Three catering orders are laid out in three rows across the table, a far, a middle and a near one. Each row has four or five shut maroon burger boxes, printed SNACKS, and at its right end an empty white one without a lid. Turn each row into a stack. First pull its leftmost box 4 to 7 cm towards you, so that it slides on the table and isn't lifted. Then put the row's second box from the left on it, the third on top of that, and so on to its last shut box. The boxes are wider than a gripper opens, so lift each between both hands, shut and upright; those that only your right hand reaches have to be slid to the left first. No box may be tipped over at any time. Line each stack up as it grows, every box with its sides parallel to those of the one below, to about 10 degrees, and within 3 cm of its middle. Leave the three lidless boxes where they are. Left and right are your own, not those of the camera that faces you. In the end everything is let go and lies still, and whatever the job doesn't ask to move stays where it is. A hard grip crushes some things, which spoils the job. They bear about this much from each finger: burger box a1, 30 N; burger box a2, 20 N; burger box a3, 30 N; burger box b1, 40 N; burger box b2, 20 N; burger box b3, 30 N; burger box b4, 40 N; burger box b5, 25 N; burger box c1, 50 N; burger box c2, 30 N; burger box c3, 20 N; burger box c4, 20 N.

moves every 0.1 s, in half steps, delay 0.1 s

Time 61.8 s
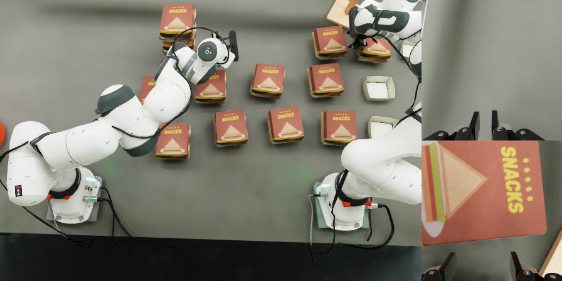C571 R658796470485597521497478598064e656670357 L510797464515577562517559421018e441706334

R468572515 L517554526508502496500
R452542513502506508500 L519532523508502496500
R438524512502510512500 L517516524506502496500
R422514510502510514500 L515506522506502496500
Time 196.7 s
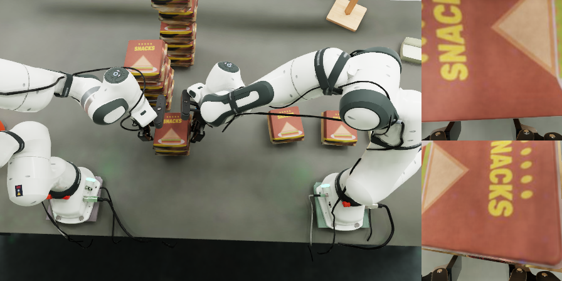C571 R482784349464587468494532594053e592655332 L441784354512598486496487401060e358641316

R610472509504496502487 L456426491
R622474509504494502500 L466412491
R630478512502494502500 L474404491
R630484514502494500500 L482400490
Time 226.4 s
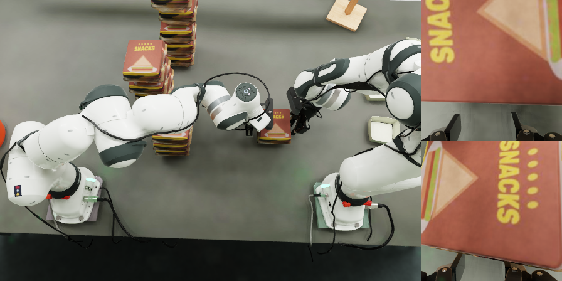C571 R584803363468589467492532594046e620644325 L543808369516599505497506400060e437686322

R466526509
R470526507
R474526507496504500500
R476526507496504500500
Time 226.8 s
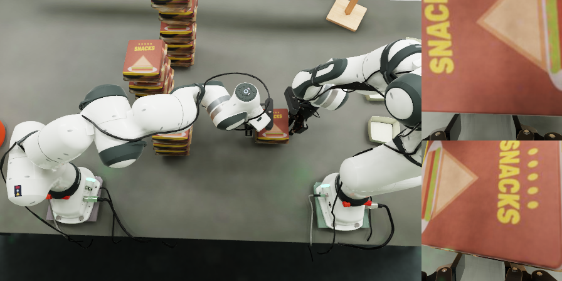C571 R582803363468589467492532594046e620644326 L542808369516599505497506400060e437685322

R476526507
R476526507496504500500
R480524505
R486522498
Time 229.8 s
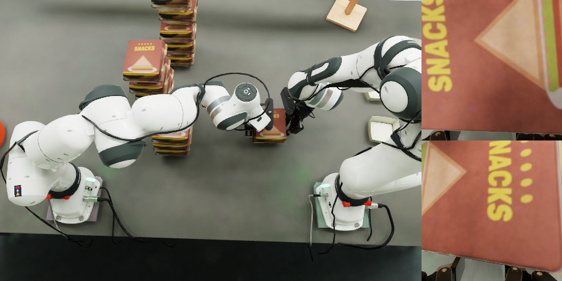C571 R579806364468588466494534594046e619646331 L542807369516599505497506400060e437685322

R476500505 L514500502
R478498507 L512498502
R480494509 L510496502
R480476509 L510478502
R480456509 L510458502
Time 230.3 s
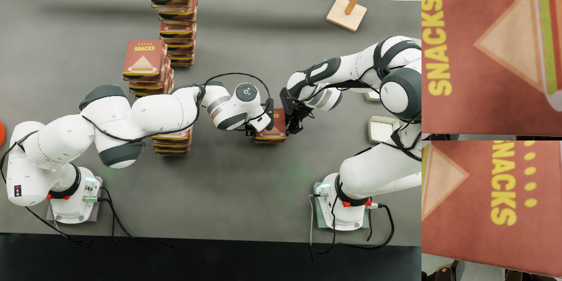C571 R578806364468588466493534594046e619646330 L543807369516599506497506400060e437685321

R482448506 L510450502
R484448506 L508446500
R490462504 L510458498
R492478500 L512474496
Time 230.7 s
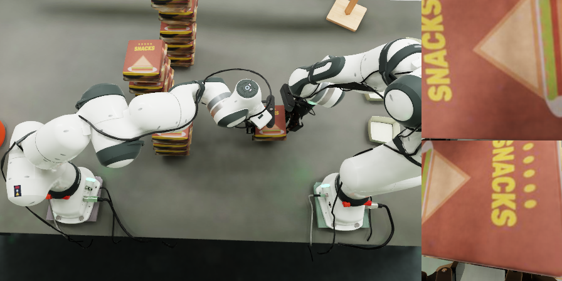C571 R577800365466588466494533594046e619644325 L543802370515599505497506400060e436683321

R492490500 L512486496
R492498500 L510494496
R490500500 L510494498
R490500502 L510494498
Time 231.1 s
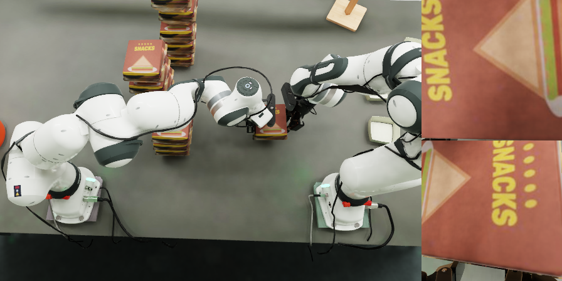C571 R577798364466588467494533594046e620643322 L543800370516599505497506400060e435682321

R490500502 L510494500
R488500504 L508494500
R488500504 L508496502
R490500506 L508494502
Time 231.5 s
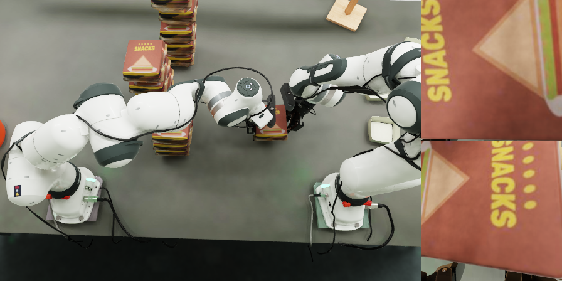C571 R577798364468588466494534594046e619643322 L543800369515599505496506400060e435682321

R490500506 L510496502
R492500504 L512496502
R492500504 L512496502
R492500502 L512498500
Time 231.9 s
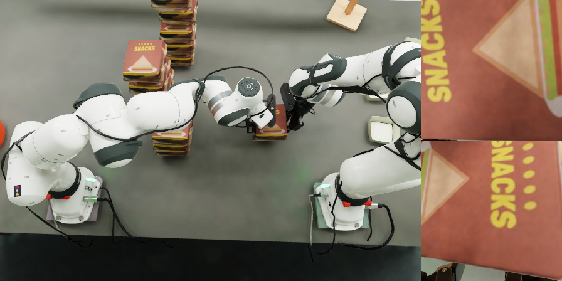C571 R577798364468589466494533594046e619643321 L543800369515599506497506400060e435682321

R492500502 L512498500
R492500502 L512498500
R482488502 L502486500
R474476503 L494474500
R450442503 L470440501
R430410504 L450410501
R410380502 L428380500
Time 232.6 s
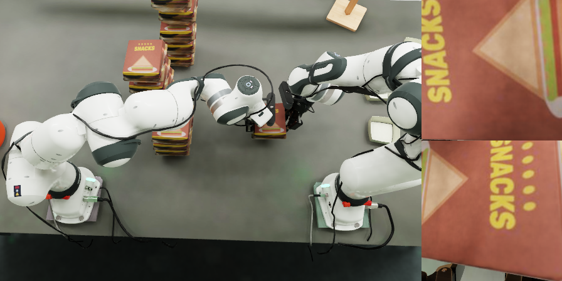C571 R575795365468588465494535594046e619642319 L540796370513599506497506400060e433678321

R398362499502502502500 L418362496
R392356497 L412356492500504494500
R392358495 L412358492500504494500
R392362495 L414364492500504492500
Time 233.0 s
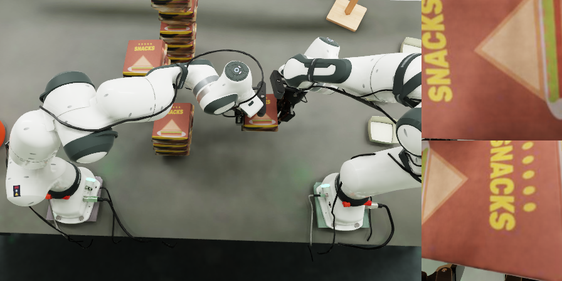C571 R562777366468588465495535594046e620640306 L528777372512599506497506400060e421664319

R394366497502502504500 L416368492500504492500
R394370499 L416372494500504492500
R394372501 L416374496500504494500
R394372503 L416374498502504494500
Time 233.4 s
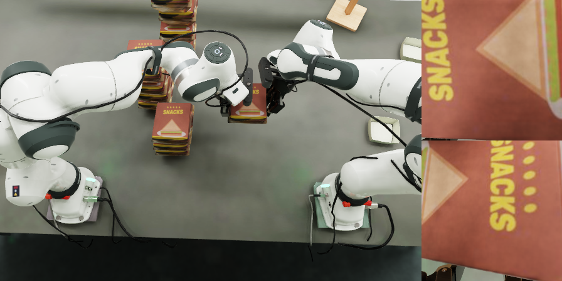C571 R548756365468589467496534594046e621639296 L514757372512599505496505400060e404651317

R394374505 L416376498502504494500
R388388499500500504500 L410390492502502494500
R382402495 L404404487500502494500
R384436487 L403440479
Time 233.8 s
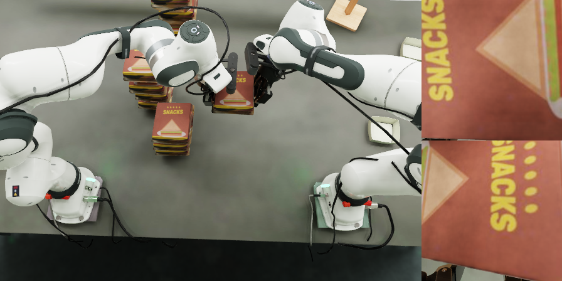C571 R534737365468589468497533594046e621639293 L500737372512599505494506400060e387643316

R384468485 L405470473
R386492485496498504500 L407494471
R386510491494500504500 L405508469
R384518499494500506500 L403512467
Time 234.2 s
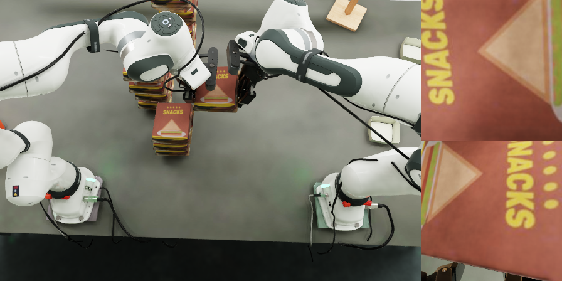C571 R520728359468590470497531595046e619640293 L486730369513599505494506400060e370640315

R382520503494500506500 L403510465
R406520511494500506500 L427508470
R406518511496500506500 L425508470
R402516509496500506500 L421508468
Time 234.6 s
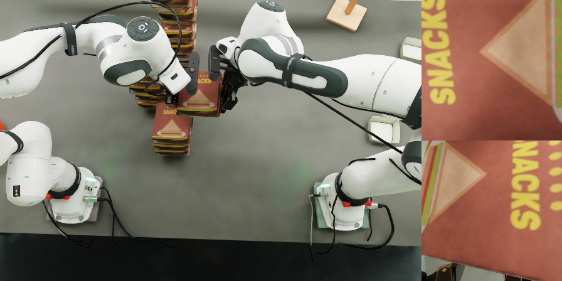C571 R507729355468589469498532595046e616640300 L473730366513599504494505400060e356640314

R392516505 L409510466
R408516509498500506500 L425508470
R404522507496500506500 L421512468502502496500
R400528507496502506500 L417516466
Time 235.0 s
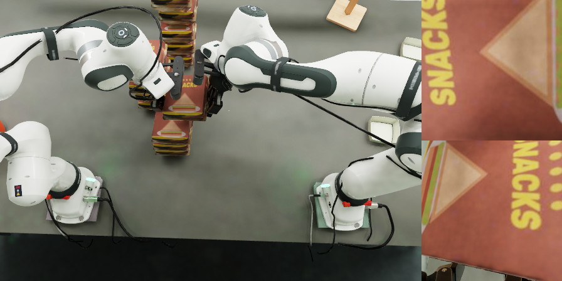C571 R496729352468590469498532595046e613641306 L462731363513599504494505400060e345642311

R398532507496502506500 L415522466
R402548507496500506500 L421536466
R412560508496500506500 L429548468
R432560516494500506500 L451548473
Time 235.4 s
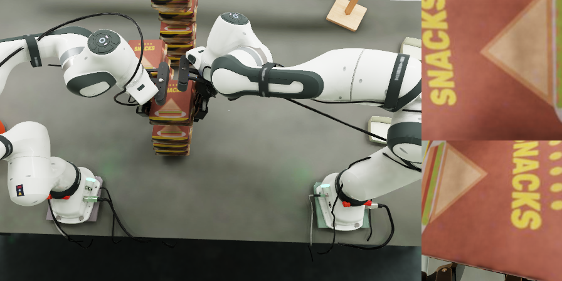C571 R485732348469590469498532595046e608642312 L451734359513599504493505400060e334646308

R453556521494500506500 L471544481
R471540529496502506500 L484530488
R483528530498502506500 L488520492
R507514534500502506508 L470508499504500498508
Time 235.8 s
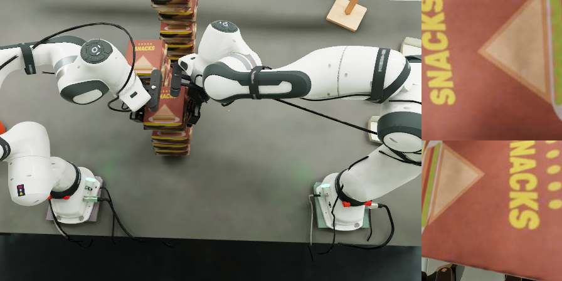C571 R480738347468589467498534594046e605644317 L447739357513599504493505400060e330648306

R531508535500502506508 L448500501504502498508
R531508535500502506508 L450500501502502498507
R543500541500500506525 L444494504502502498515
R551496541500500506525 L446492507500504498515
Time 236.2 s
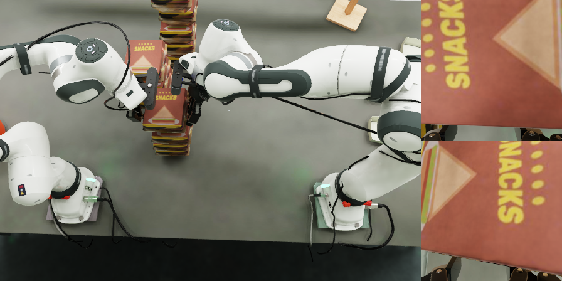C571 R481737348468589468498534594054e605644317 L443738359514599505495506400069e327649304

R555494541500500506525 L448494509500506500514
R553494541500500506514 L452496509500508500500
R549498537 L456498507500508500500
R541502531 L466502503500508500500
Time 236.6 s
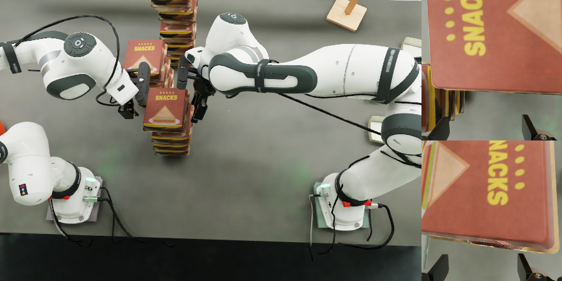C571 R485735351468589468498534594079e607643315 L438735362514599506496507400083e323651302

R537500535500500506511 L468498507500508500507
R535496543500500506511 L470494513500508502507
R531498539500500506511 L474496511498506502506
R527502533 L478498507498506502500
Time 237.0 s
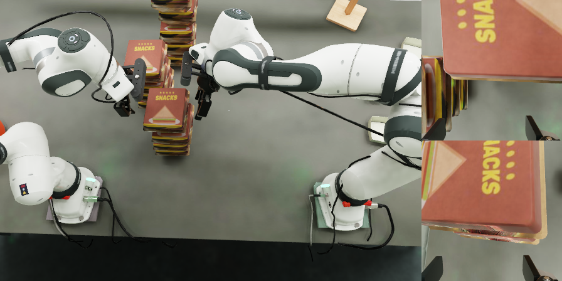C571 R488733354468589468499533594090e609643314 L436734364515599506496507400090e322652301

R521504527498498506500 L482502500498506502500
R517508522498498506500 L484504496500508502500
R517508522498498506500 L486506494500508502500
R515508524498498506500 L486506494500508502500
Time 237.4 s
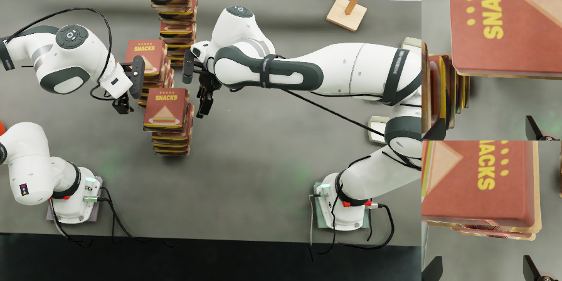C571 R489732355468589469499533594090e609643314 L435733365515599506496506400090e322652301

R515508522 L486506494500506500500
R512508514 L490504496
R506506504 L494504494
R502504496 L496504494
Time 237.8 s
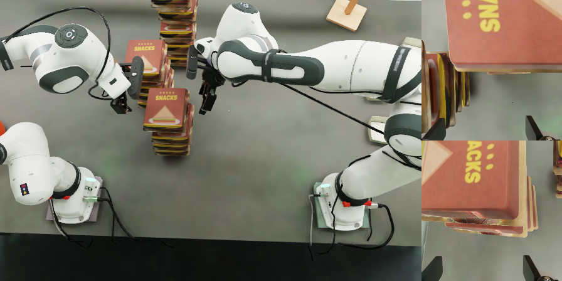C571 R491733358466588467498534594090e610643314 L434733365514599505493506400090e321653300

R498502494 L498504494
R498500496 L500502496
R498498496
R498498498
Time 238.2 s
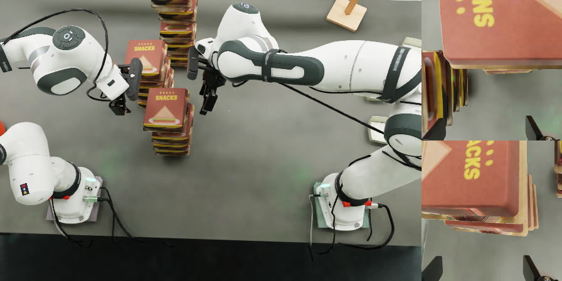C571 R491734358466588467497534594090e610643314 L433734364515599505493506400090e320654300

L504500502
L504500502
L504500502
L504500502
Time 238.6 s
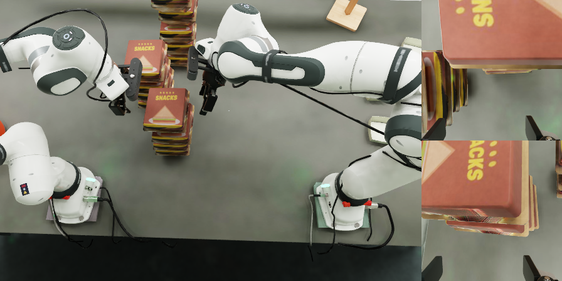C571 R491733358466588468497533594090e610642314 L433734364515599505493507400090e320654300

L504500502
L504500502
hold
hold
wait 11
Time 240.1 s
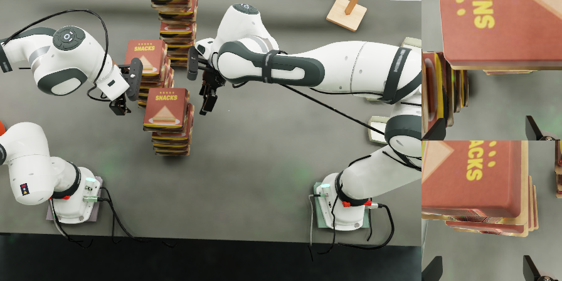C571 R491733358466588468497533594090e610642314 L433734364515599506493507400090e320654300

done
